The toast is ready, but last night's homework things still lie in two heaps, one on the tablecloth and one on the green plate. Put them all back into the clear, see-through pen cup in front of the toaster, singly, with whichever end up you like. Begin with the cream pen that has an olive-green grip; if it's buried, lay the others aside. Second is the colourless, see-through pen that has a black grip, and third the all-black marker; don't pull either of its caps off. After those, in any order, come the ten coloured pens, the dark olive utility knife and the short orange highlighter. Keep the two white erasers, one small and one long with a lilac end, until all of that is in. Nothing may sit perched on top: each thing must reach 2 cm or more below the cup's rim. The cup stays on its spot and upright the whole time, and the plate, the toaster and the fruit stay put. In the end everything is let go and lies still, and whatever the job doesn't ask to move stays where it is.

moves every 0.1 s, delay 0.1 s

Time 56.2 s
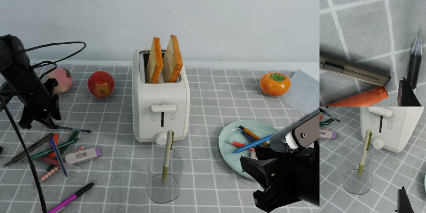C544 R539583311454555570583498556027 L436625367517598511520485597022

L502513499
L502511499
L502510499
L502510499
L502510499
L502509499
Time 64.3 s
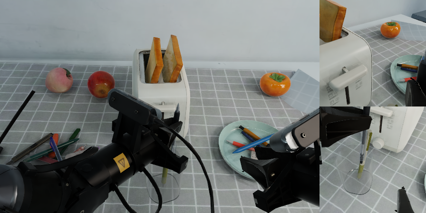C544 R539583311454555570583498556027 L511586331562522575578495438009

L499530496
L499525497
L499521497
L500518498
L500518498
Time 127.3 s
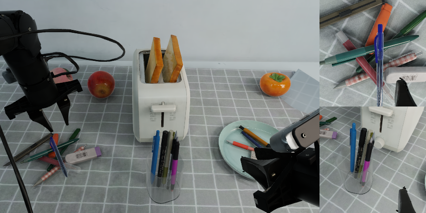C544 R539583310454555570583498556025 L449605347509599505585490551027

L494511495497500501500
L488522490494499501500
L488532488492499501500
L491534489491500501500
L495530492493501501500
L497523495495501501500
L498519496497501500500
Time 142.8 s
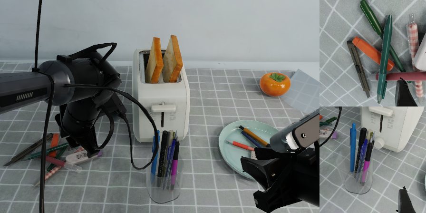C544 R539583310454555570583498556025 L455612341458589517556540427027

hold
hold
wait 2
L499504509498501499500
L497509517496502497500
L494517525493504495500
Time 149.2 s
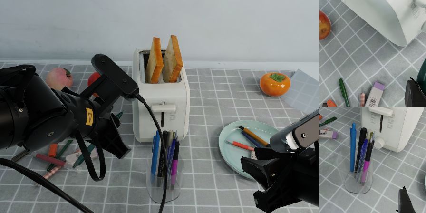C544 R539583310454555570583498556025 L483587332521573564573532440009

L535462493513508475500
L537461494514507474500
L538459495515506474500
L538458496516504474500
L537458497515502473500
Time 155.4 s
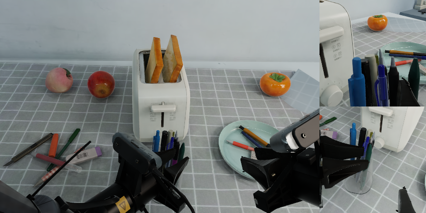C544 R539583310454555570583498556025 L514600324568515572573497432024

hold
hold
hold
hold
hold
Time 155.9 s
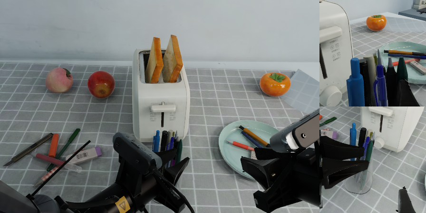C544 R539583310454555570583498556025 L514600324568515571572497431024

L494490495498500501500
L488479489496500503500
L479472485495499509500
L472471484495499514500
L471486490498499520500
L472500497500500524500
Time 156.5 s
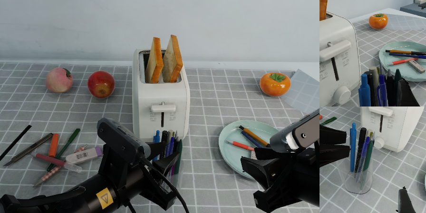C544 R539583310454555570583498556025 L508590320566523571573501432024

L473509501501501527500
L474510503502501527500
L475507504502502526500
L476503506503503526500
L475503507502503525500
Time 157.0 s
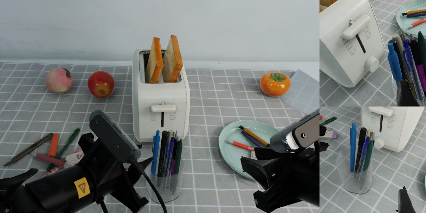C544 R539583310454555570583498556025 L496594320555545570567526431024

L476503506501504525500
L475503506500505525500
L475503505499506525500
L473503506498507524500
L473503506497508524500
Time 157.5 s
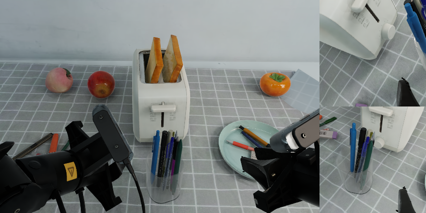C544 R539583310454555570583498556025 L486597322540562567550546427024

L472503506496510523500
L474503504494511522500
L475504503492511521500
L474506503491510521500
L473508503490511521500
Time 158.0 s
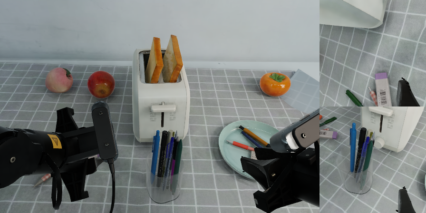C544 R539583310454555570583498556025 L474599324526577558524553419024

L472508503490512521500
L472508503489513520500
L471508503488514519500
L471508502486515517500
L472508502485515516500
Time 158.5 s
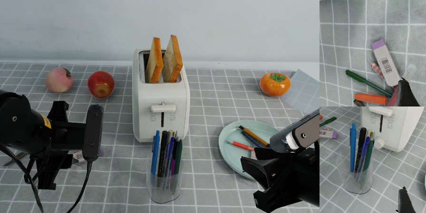C544 R539583310454555570583498556025 L462603327512589543496544410024

L481505500489511511500
L484504499490510508500
L485503499490509507500
L485503500490509507500
L488502499491508506500
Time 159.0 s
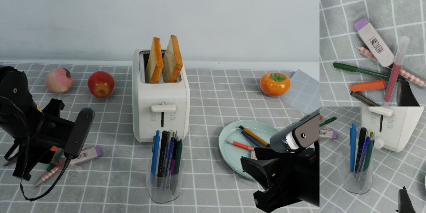C544 R539583310454555570583498556025 L454605328504596529477529407024

L490501499493507504500
L491501498493506503500
L491501498493506503500
L492501498493506503500
L492501498493506503500
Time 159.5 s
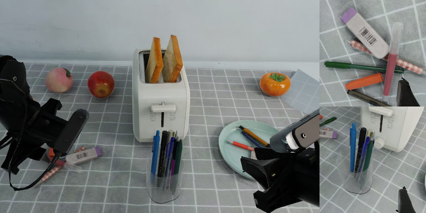C544 R539583310454555570583498556025 L449607329501598522469521407024

L494500498494504502500
L497499497496503501500
L499498497497502501500
L500498497
L500498497
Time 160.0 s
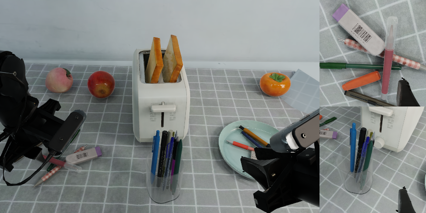C544 R539583310454555570583498556025 L448607329500598518465516408024

L501498497
L501498498
hold
hold
hold
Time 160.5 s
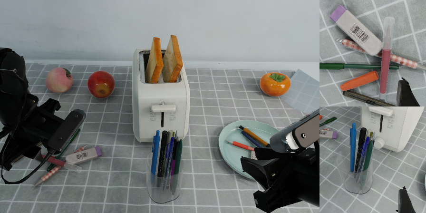C544 R539583310454555570583498556025 L448607328499599516464515408024

hold
L508507502503499499500
L515513504507499499500
L523523505510498498500
L526527508511498497500
L520522507509498497500
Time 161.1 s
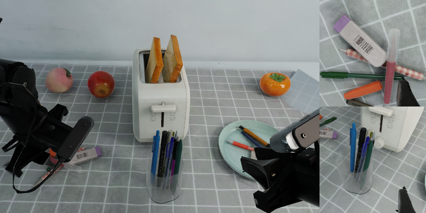C544 R539583310454555570583498556025 L452611329500598521464519409024

L513521507506498498500
L508520507504498499500
L505520507503499499500
L504516505503499499500
L503513504
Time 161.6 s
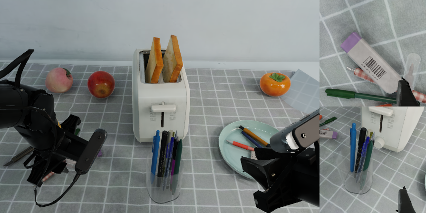C544 R539583310454555570583498556025 L456619332501596527465525410024

L503512503
L503511503
L503511502
L502511502
L502510502
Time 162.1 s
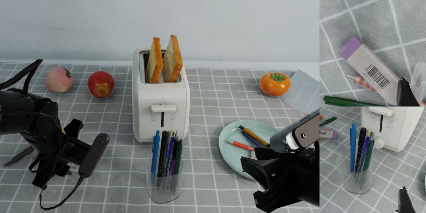C544 R539583310454555570583498556025 L456623333501596528466526410024

L502508501
L502505500
L502503499
L502502499
L502502499
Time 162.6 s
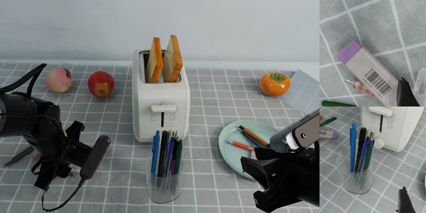C544 R539583310454555570583498556025 L456625334501596528466526410024

L502502499
L501501499
L501501500
hold
hold
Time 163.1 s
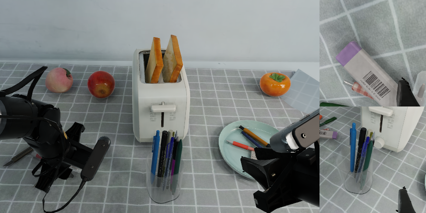C544 R539583310454555570583498556025 L457626333501596529466527410024

hold
hold
L500500500500500500495
L500500500500500500495
L500500500500500500494
L500500500500500500494
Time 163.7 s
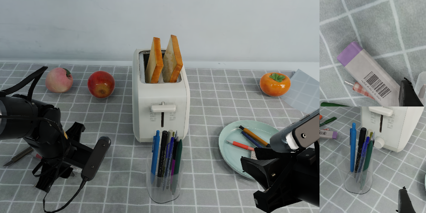C544 R539583310454555570583498556025 L457626333501596529466527410019

L500500500500500500494
L500500500500500500495
L500500500500500500495
L500500500500500500495
L500500500500500500495
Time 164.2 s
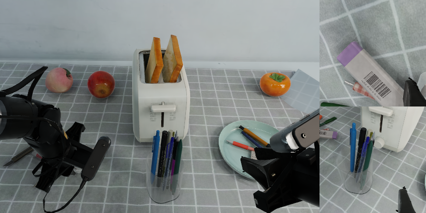C544 R539583310454555570583498556025 L457626333501596529466527410012

L500500500500500500507
L500486500
L500473500
L505457498502497497500
L511446498505494495500
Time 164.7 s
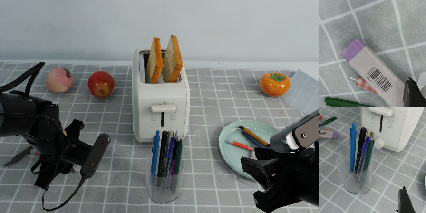C544 R539583310454555570583498556025 L457622334501596529467528410012

L520449495508490490500
L526455494510486486500
L529461493511484483500
L529465492511484482500
L529465493511485480500
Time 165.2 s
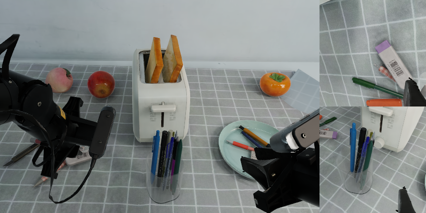C544 R539583310454555570583498556025 L465604331508591541485542411012

L529465494510485479500
L529464495509486478500
L529464495508487477500
L528465494507488476500
L528465494506488476500
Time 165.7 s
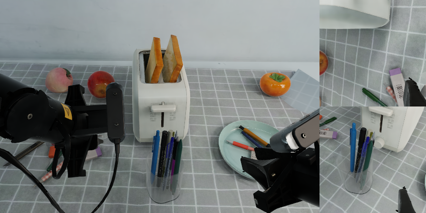C544 R539583310454555570583498556025 L477592329522580555514554417012

L528466494505489475500
L528466495505489474500
L528468496504490474500
L528469496503491473500
L526471497502492473500
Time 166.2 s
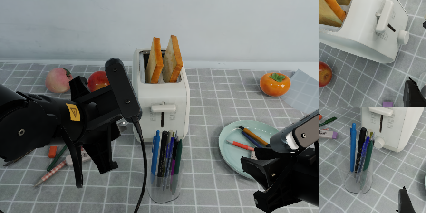C544 R539583310454555570583498556025 L488581327537567564542550424012

L526473498501492473500
L526475499500492473500
L525477500500493473500
L525482501499493473500
L524486503499494474500
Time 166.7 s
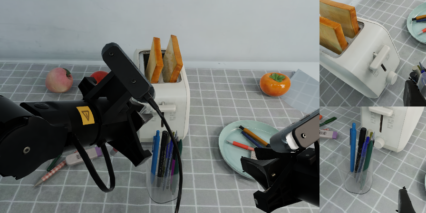C544 R539583310454555570583498556025 L499573326550552569564532430012

L516491504499495481500
L514494504499497483500
L513495504499498484500
L514496503499499485500
L512496503499499487500
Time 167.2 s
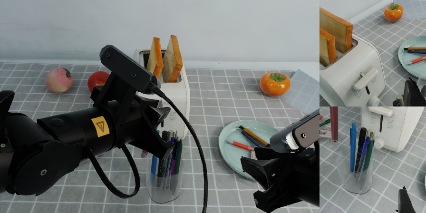C544 R539583310454555570583498556025 L505572327557539572574512434012

L511495503499499489500
L510495503499499490500
L510495502499499489500
L509495502499499489500
L506496502500499492500
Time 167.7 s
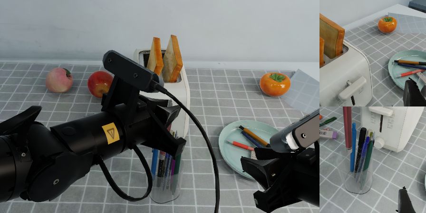C544 R539583310454555570583498556025 L509572327562533572576501435012

L503496502500499495500
L501496502
L501496502
L501496502
L501496502
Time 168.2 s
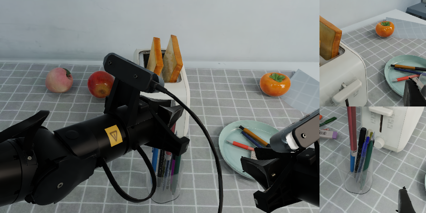C544 R539583310454555570583498556025 L511572327563531572576497435012

L501496502
L501497501
L501497501
L500498501
L500498500
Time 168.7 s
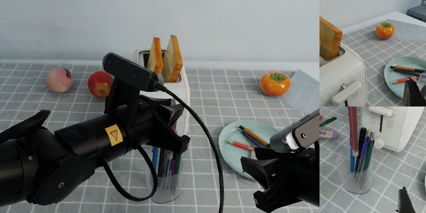C544 R539583310454555570583498556025 L511571328563530572576496436012

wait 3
L501511499500501501500
L501523498
L501537497
L499546496
L498536496
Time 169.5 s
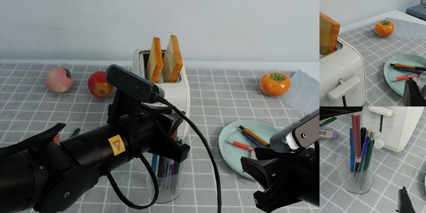C544 R539583310454555570583498556025 L511578328563529572576496435012

L498531496
L498528496
L498529496
L498525496
L498521497
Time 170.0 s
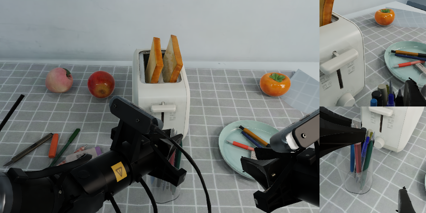C544 R539583310454555570583498556025 L511589327563529572576496435012

L498518497
L497516497
L497515496
L497515496
L497515496
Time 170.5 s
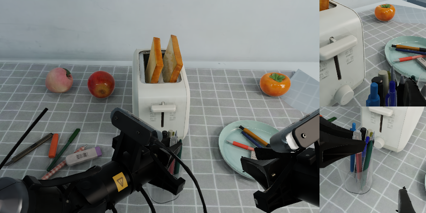C544 R539583310454555570583498556025 L511594326564529572576496435012

L497515497
L497512497
L497510497
L497507497
L497506497
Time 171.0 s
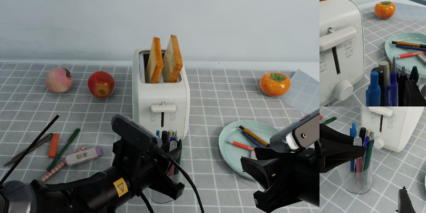C544 R539583310454555570583498556025 L511597326564529572576496435012

L497506497
L497506497
L498505497
L499503498
hold
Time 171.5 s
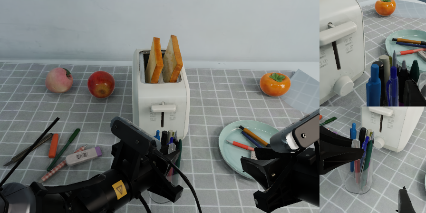C544 R539583310454555570583498556025 L511598326563530571576496435012

hold
hold
L500501500499500501517
L500501500499501501517
L500501500499501500510
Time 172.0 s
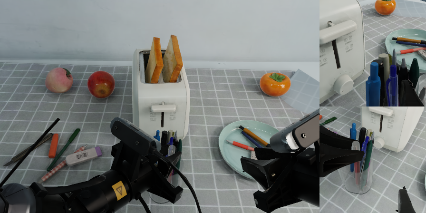C544 R539583310454555570583498556025 L511598325563530571576496435023

hold
hold
hold
hold
hold
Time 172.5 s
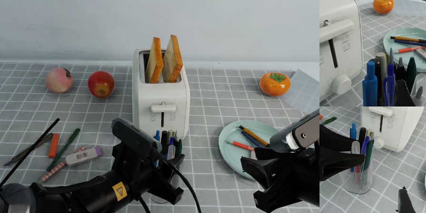C544 R539583310454555570583498556025 L511599325564530570575496434029

hold
hold
hold
L496488497499499502500
L492478493498500503500
L483470491494499507500
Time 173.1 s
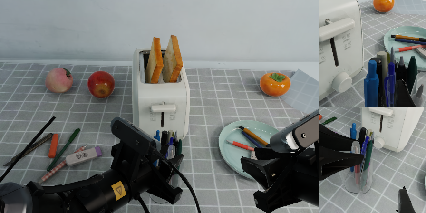C544 R539583310454555570583498556025 L510597324564532570575496434029

L476467492491497509500
L470482502489494513500
L468497510488492514500
L466509516486491515500
L466513519486491515500
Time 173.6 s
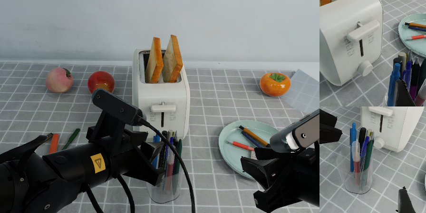C544 R539583310454555570583498556025 L500590325552551569580498440029

L466513520485492515500
L466514521484493513500
L466517520482494513500
L467518519481494512500
L467518518481493512500
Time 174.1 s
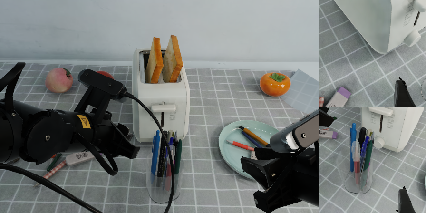C544 R539583310454555570583498556025 L485595333532573560587502450029

L466518518481493512500
L465518519481493511500
L465518519480493510500
L465518519480493509500
L466517517480494509500
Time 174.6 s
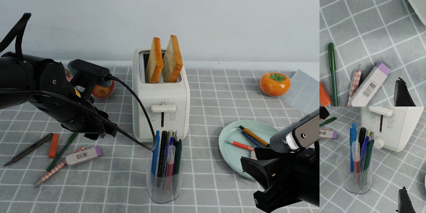C544 R539583310454555570583498556025 L470602342514590540592503460029

L477512511485497506500
L480510509487498505500
L482509508488498504500
L483509509489498503500
L484508507490499503500
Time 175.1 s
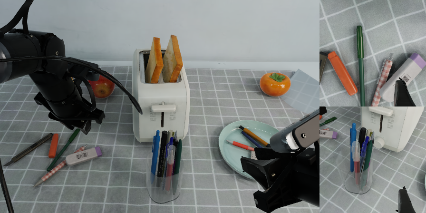C544 R539583310454555570583498556025 L460607347505598521594503467029

L488506505491500502500
L490505504493500502500
L492504503494500502500
L493504503494500501500
L493503503495500501500
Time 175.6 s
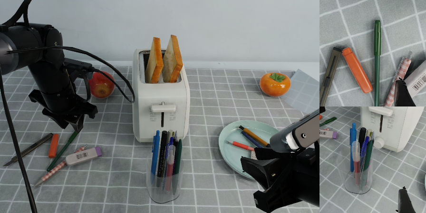C544 R539583310454555570583498556025 L455609350502599512595502469029

L493503503495501501500
L494503502495501501500
L497502501497501501500
hold
hold
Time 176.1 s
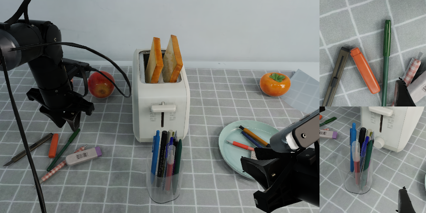C544 R539583310454555570583498556025 L452611352501600507596501470029

hold
hold
L499506507499501500495
L496512514500501500495
L493522521
L492526522
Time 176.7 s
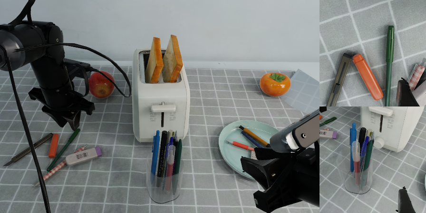C544 R539583310454555570583498556025 L452613354500600506595501470024

L494521518
L497519512499500500500
L499517509
L500517507499501500500
L500514505
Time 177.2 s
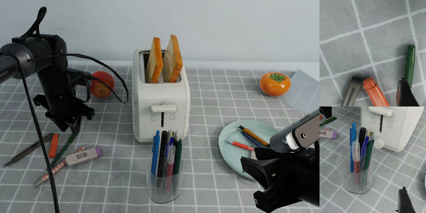C544 R539583310454555570583498556025 L449622359500600503595501470024

L500511505500500500500
L500509504
L500508505500500500500
L500509505
L500509504
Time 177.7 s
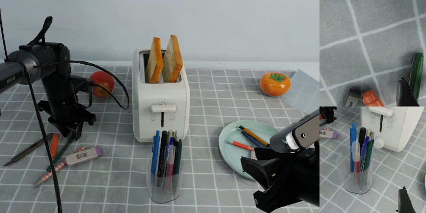C544 R539583310454555570583498556025 L449627359499600500595501469024

L500509502500500500500
L500506503
L500503503
L500502503
L500502503
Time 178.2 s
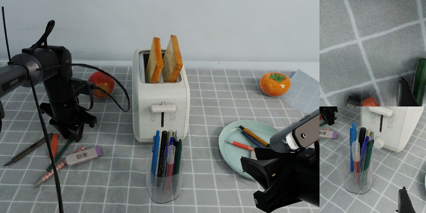C544 R539583310454555570583498556025 L449629359499600499595500469024

L500502503
L500502503
L500502502
L500502502
L500502502
L500502501
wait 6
L500501500499500500495
L500501500499500500495
